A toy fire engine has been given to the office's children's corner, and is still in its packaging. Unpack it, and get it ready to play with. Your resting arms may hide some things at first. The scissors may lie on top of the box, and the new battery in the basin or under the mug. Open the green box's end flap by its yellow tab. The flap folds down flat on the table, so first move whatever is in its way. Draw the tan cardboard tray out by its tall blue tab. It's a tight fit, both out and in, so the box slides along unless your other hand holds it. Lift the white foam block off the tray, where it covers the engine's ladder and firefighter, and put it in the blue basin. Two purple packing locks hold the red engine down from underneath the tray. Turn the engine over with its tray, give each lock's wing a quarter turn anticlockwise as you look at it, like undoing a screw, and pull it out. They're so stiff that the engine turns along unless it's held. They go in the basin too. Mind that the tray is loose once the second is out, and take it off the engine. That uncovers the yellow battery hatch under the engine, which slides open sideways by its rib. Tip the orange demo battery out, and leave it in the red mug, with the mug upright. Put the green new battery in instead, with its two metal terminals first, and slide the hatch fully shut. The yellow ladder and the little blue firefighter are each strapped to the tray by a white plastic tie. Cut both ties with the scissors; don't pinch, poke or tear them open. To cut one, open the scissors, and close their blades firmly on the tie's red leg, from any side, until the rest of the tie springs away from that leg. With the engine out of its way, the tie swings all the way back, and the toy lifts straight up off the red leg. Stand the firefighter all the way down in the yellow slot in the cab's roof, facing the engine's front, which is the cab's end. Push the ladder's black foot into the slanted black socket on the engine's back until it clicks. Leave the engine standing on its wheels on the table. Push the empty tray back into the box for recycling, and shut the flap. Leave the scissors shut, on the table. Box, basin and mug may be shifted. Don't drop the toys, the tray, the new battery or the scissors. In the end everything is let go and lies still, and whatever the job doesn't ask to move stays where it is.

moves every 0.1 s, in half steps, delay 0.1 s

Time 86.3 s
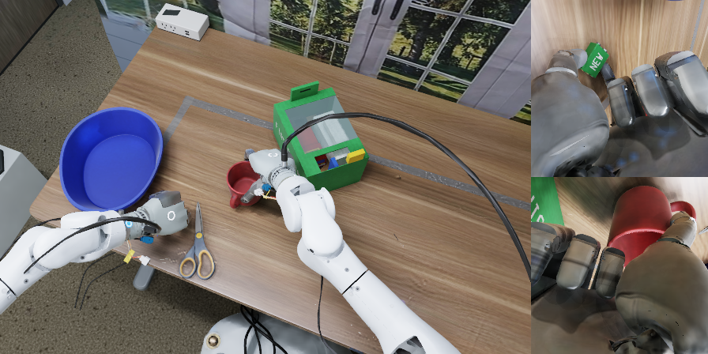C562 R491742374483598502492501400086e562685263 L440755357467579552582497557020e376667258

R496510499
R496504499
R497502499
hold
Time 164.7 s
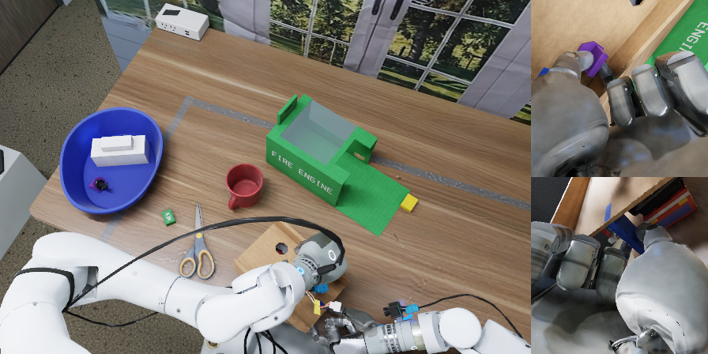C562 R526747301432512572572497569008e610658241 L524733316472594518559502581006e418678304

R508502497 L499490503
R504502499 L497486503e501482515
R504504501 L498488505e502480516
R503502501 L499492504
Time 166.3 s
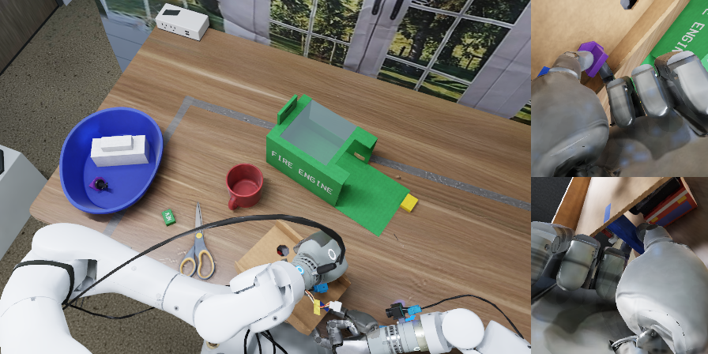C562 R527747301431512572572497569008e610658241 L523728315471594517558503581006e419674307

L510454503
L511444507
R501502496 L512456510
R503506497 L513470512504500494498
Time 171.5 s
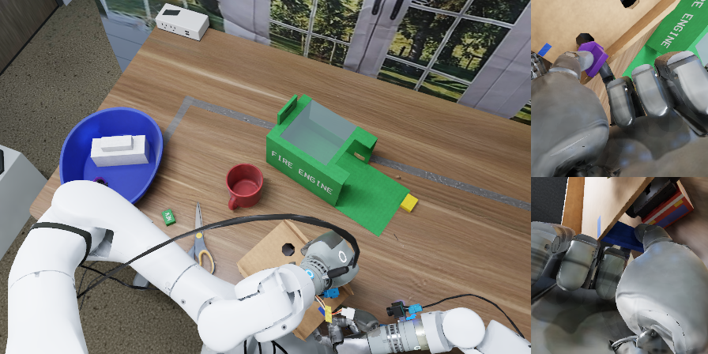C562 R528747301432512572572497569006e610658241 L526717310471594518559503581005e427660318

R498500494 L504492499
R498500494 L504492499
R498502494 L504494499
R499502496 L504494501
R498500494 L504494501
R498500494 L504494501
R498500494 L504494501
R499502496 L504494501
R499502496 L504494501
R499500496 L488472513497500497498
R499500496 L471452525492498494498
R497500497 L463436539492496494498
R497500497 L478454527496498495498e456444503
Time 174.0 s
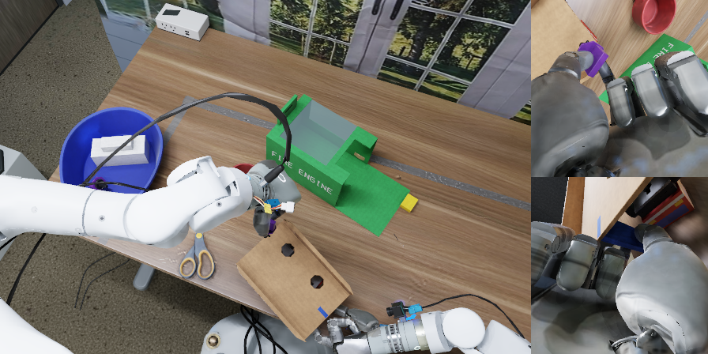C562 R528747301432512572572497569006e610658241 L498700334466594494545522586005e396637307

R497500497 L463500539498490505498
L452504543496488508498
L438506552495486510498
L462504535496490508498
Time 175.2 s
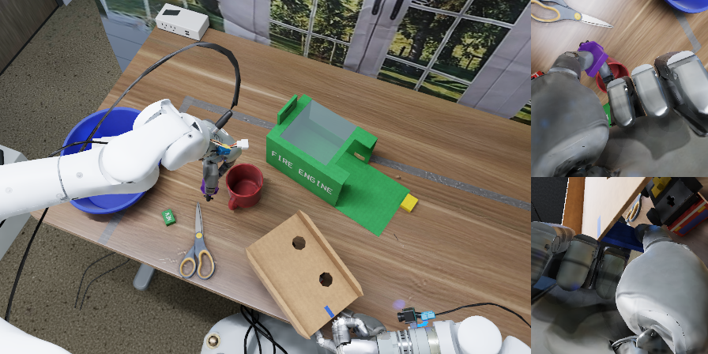C562 R528733298440514579580516558006e615651233 L469706356454586478519533592005e390634302

R501448515493516517496e507484489 L448516527497488510498
R500450513493516517496 L448518527499486509498
R503440520489522523496 L441522530500484511498
R502450516493516517496 L452518519499488509498
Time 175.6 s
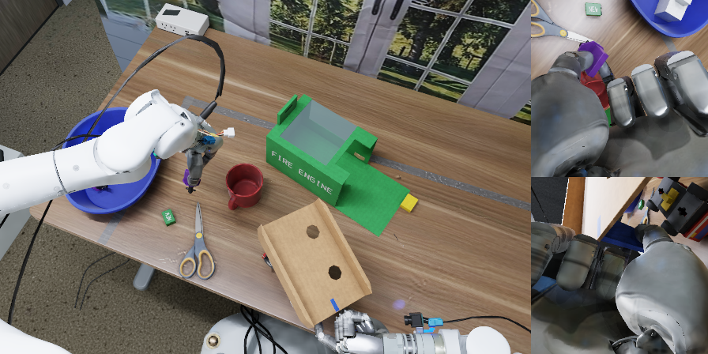C562 R529724300449514585583532545006e617648228 L459709362450583474508534594005e390635301

R502450518493516517496 L451518518498488507498
R506440528490524525496 L443522525499486509498
R505432532490528527496 L433526526498482511498e500494500
R505434532490528527496 L435526521498482511498e500494500
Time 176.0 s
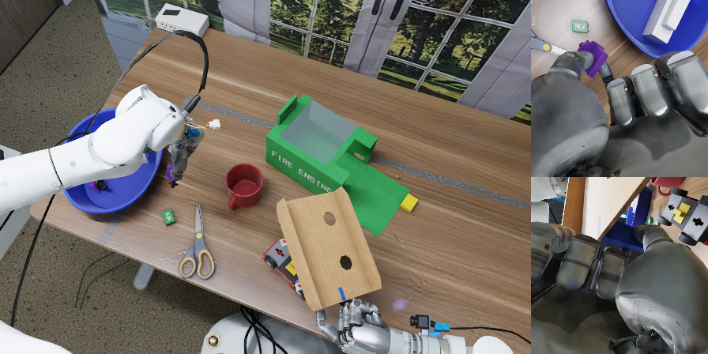C562 R530715303460514590583547530006e618647223 L448713366448579468497536593005e390635301

R507436536491528529496 L438520522501484510498
R507436538491526529496 L442518523501486510498
R507440538491526529496e501494497 L441520519501484508498
R510440539493528528496e501496502 L442522517501484508498
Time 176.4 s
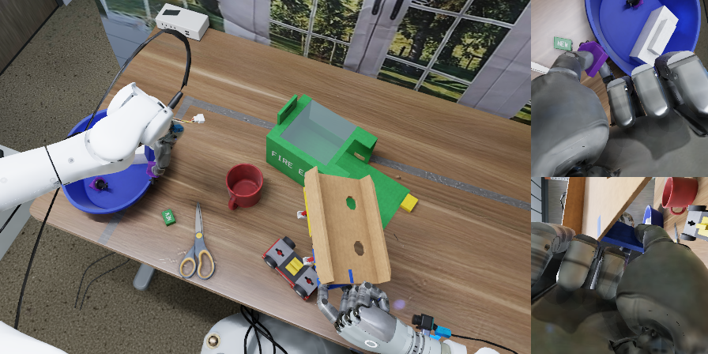C562 R531705309475516595576564509006e618647219 L437716371447577464486534593005e389635301

R510444541493528528496 L442524515501484508498
R511444543494526530496 L441524513501484508498
R512448545496526529496 L439524513503484508498
R514448544496526529496 L439524513503484508498
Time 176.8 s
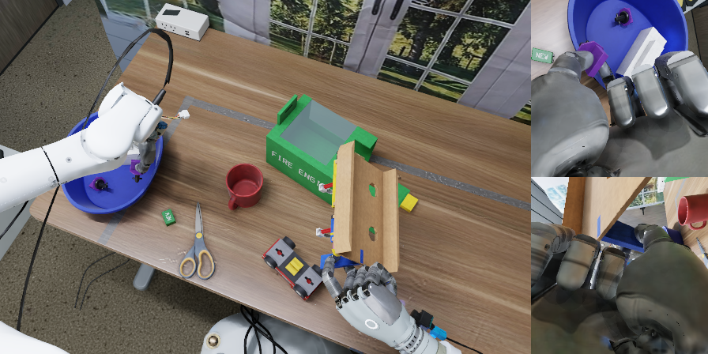C562 R534696316489519598562578492006e618648220 L427720374447575460475531592005e389636300

R514450544496526531496 L438526512503482508498
R516452545496526531496 L440526511503482508498
R516456545496526531496 L441526508502484506498
R518458545496526531496 L441526508504484505498
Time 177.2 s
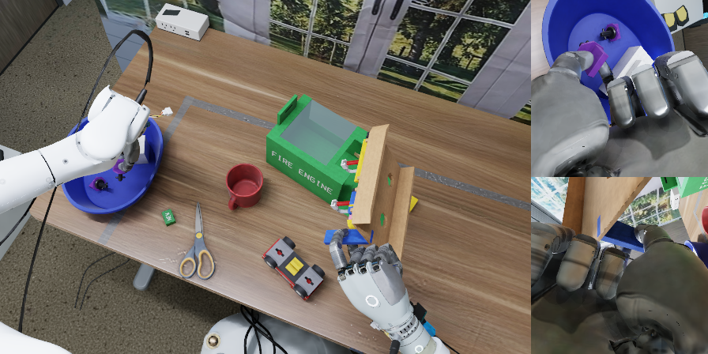C562 R537689325503523597542588478006e616653224 L416724377448573456463528589005e389637300

R519460542499524532496 L441528508506482504498
R521462541500524534496e482550509 L439528507504482505498e499498498
R523466541500524534496e478558504 L441530506505484502498e499498498
R527468539500524536496 L441528508507484502498
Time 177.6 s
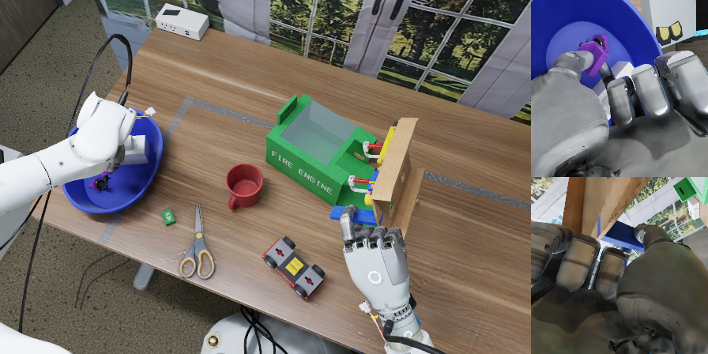C562 R540684332512528595517594470006e613661228 L406730378452574453453523585005e389638299

R528470537502522535496 L444528510507482502498
R525472535502520535496 L443534508507480502498
R518478521503514520496e479544488 L465524502504488501498
R519480517502512518496e478546480 L473524501504492499498
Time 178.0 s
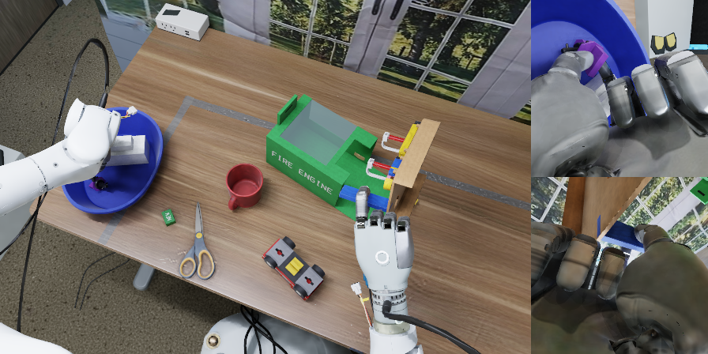C562 R543680338517531594493595470006e608671230 L397735381457577453444519581005e388639299

R529492521500514523496 L473526508505490496498
R526490520502514523496 L468526505506488498498
R517484513505510513496 L480516503504492499498
R519490510501508510496e482530481 L489516504503494497498
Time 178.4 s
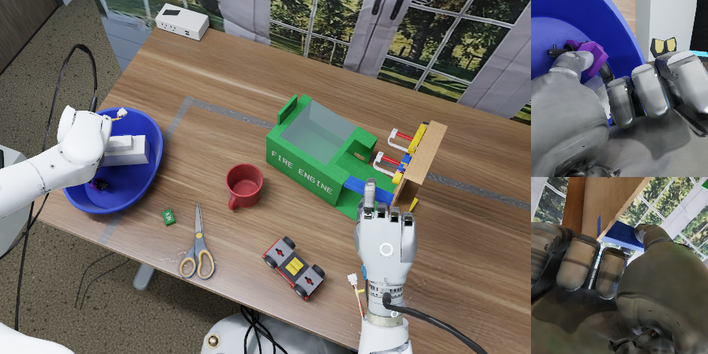C562 R546680341519534592479593470006e604678227 L393739382462579453440517578005e388641299

R519494510500508511496e482534473 L489516506503494497498
R520498510500508513496 L487516505504496499498
R520496510502508512496 L489514504504496499498
R519492510501508510496 L491514503503496497498
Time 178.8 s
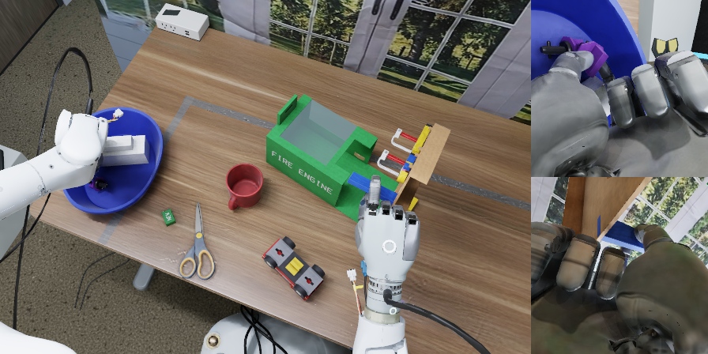C562 R547680342519535592471591471006e600684224 L391742383465582454438516577005e389642299

R518492508501506510496e481526481 L491514503503496497498
R518494508501506510496e479530476 L491514503501496497498
R519498506500506506496 L492510503
R517496505 L496504501
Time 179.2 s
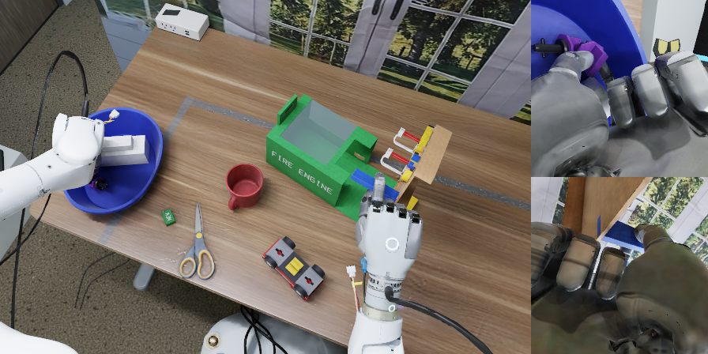C562 R548680343519536591465589472006e598687222 L390744384467583455437516576005e389642299

R512494504
R510496505
R510496503
R510496503
R510494503
R510494503
R510496503
R510496503
R510496503
R510496503
R510496503
R508496504
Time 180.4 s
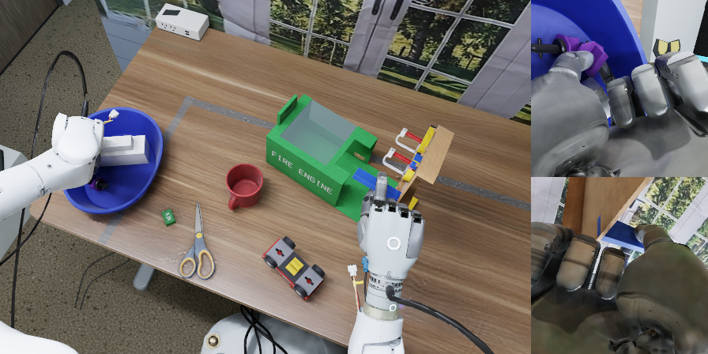C562 R549680343519536591465589472006e597688221 L390744384467583455437517576005e389642299

R505496502
R503498501
hold
hold
R517508505497502516496 L500500500500500500524
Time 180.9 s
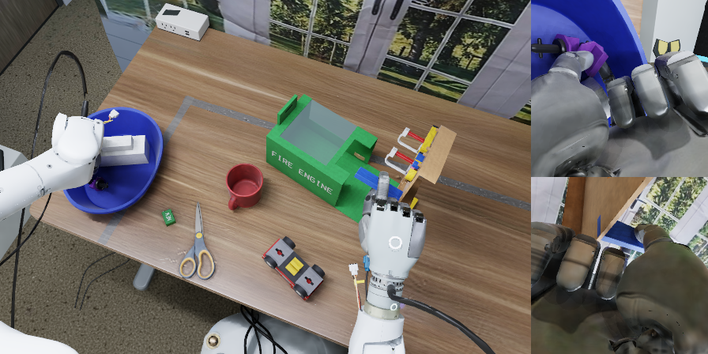C562 R550680343520536591465589472006e597688221 L390744384467583455437517576005e389642299

R529516509496504531496 L500500500500500500524
R530514506498504535496 L506472506496506501514
R527510505499502532496e471530461 L514442510492512501500
R523506505498502524496e475526465 L514436516495510498500
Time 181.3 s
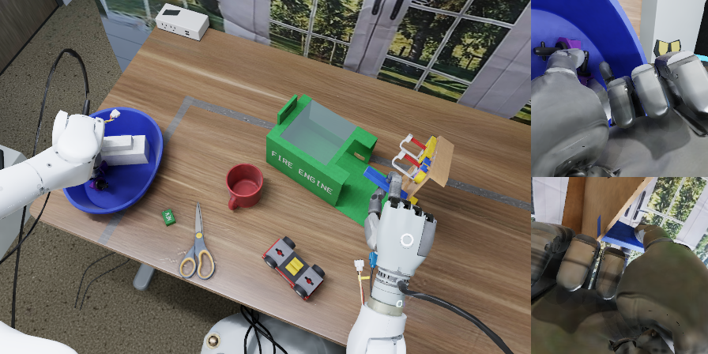C562 R554683345512543590445578470006e594692217 L391740384465581452440519577023e389641299

R527514503497504527496 L528440520490518495500
R527520505497504533496 L541440519483528495500
R518510502500502523496 L529452521490520497500
R518508498500502523496 L535456519492520496500
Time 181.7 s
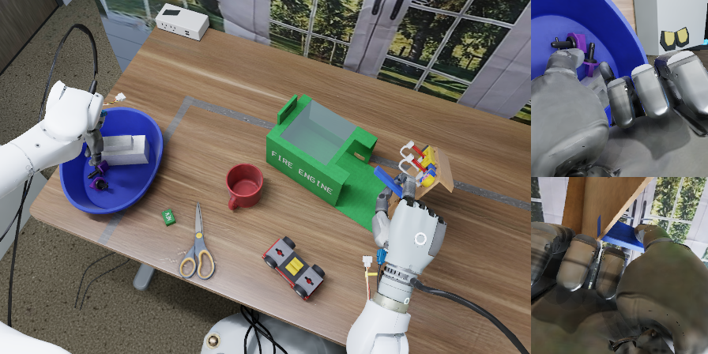C562 R559687346506546588431566470006e589696211 L397730387460578451452528583023e389637300

R520516497496504531496 L546456509485528495500
R516512496497504522496 L536464512492520494500
R514508493502504523496 L538464510494520494500
R516518490501504532496 L549464500489528493500
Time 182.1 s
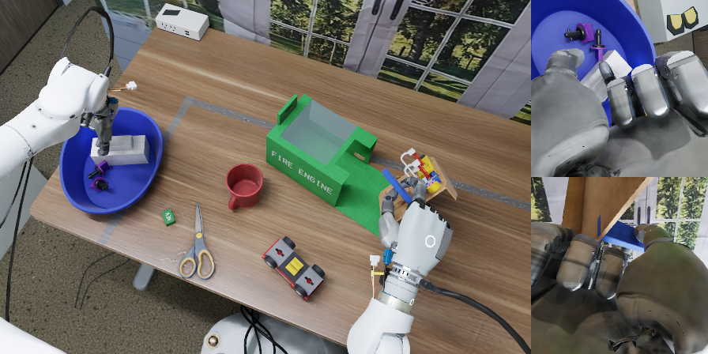C562 R562690346499548588420552471006e585699208 L404724387455574451467537587023e391635303

R512516492497502522496 L542472504494522494500
R513514489499504522496 L541472502495522493500
R512518485501504532496 L552472492491528493500
R508518487500502523496 L541476496494522494500
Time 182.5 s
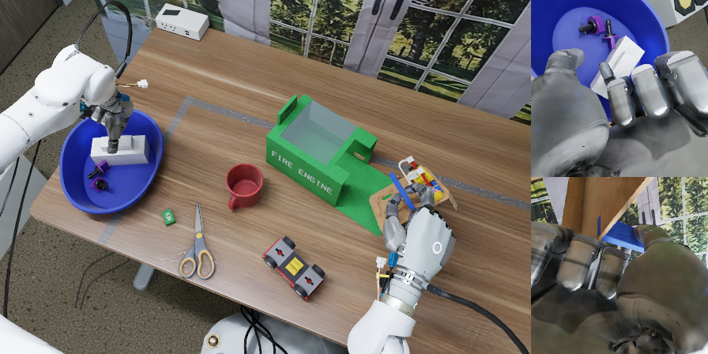C562 R564695344491548587410534472006e580701203 L414719385449573455486545588023e392633304

R511518483499504522496 L545478496495522493500
R510524481500506530496 L553476487494528494500
R507522485500504523496 L546480492496522495500
R508524482500504523496 L547480489497524492500
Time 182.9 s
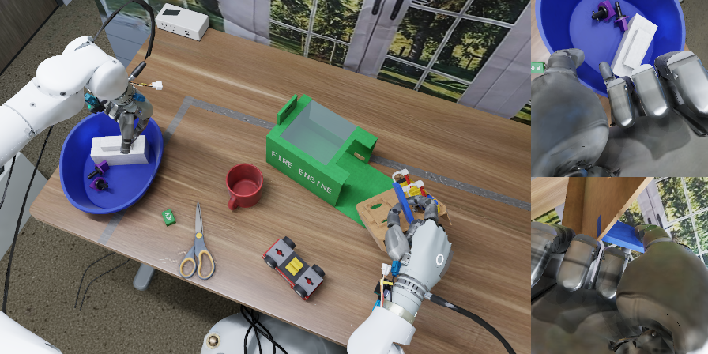C562 R566699341485547587405519474006e574704198 L423715384445574460502548588023e393632305

R507532478501506532496 L558480479497532491500
R503526484499504522496e460510472 L546484486498524494500
R505530483499504522496 L544484486498522494500
R504542482500506534496 L554484479497528492500
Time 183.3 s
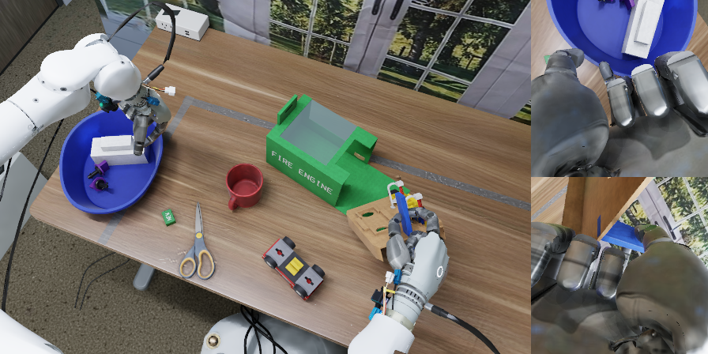C562 R567704338480543588403502477006e567705192 L432713380443575468519551584023e394631306

R504554475497504522496 L563482475497534492500
R507548472 L563482475498532494500e510482509
R509542461 L559482475498530494500e509482507
R508538450 L556484473498530494500
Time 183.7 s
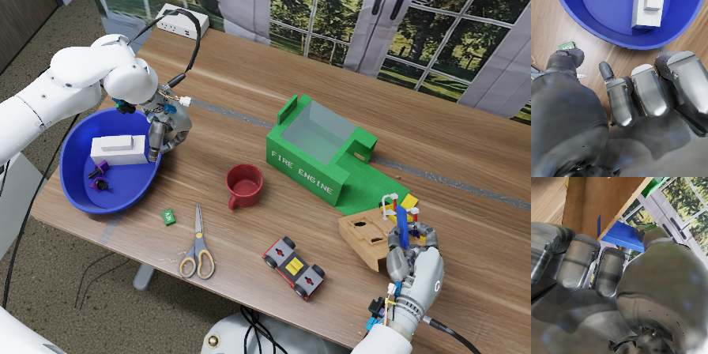C562 R567712333477541588403492478006e563705185 L444710375440577479540551576023e396629307

R508546446 L554486472498530494500
R508550446e486482443 L555486470498532494500
R507556449e484482448 L555486470500532494500
R505562449 L556484472500530494500
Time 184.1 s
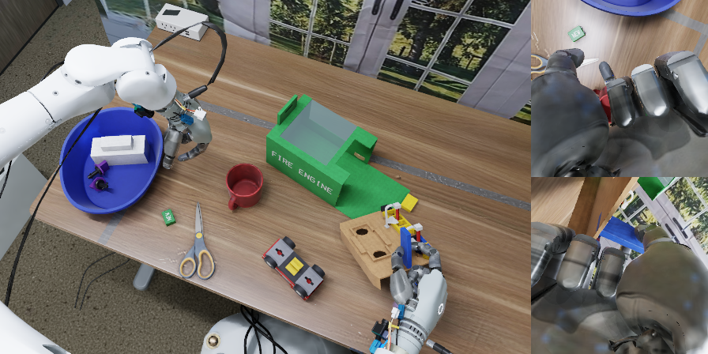C562 R570718324477540589403493479006e563701176 L454708369440580491557550565023e398628309

R502566453 L555486470501530496500
R501568455 L555486470501530496500
R500570458 L554486468498532494500
R500572460e480492475 L552484468498532494500
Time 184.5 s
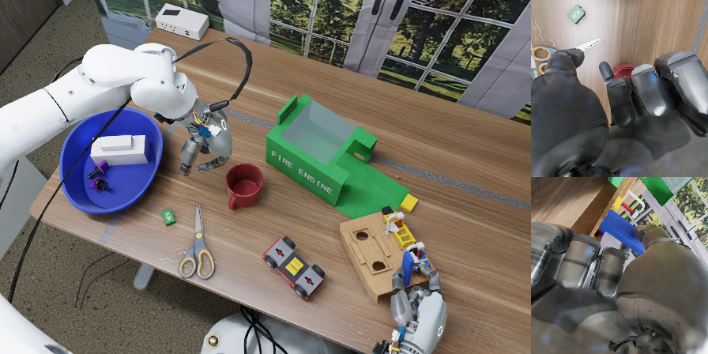C562 R571727316478540589403493479006e561699170 L465706362442582502571549551023e400628311

R499574462e474494480 L552484468498530494500
R498576465495500504496 L551486469498530494500
R498550477 L552488467498532494500
R496526489 L552488467498530494500
